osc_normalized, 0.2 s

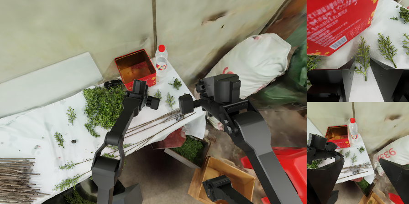R 354 -235 276, 74 -3 -67, -3 -100 1, 86. L 512 -56 20, 46 -29 -84, -53 -85 0, 32. Camera 149 -3 769, 40 -11 -91, -28 -96 0

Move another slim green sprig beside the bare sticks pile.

[0.000, 0.000, 0.000, 0.000, 0.000, 0.000, -1.00, -0.011, 0.007, 0.071, 0.002, 0.003, 0.001, 0.39]
